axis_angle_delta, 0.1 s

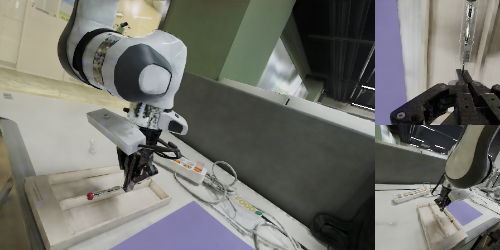R 401 73 57, 7 0 -100, -6 100 -1, 3. Camera 123 -220 336, 80 57 -21, 60 -71 37

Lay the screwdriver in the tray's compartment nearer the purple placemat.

position: 1.1 -0.8 -1.9; rotation: 0.11 -0.43 -0.90 3.2; gripper: 0.0
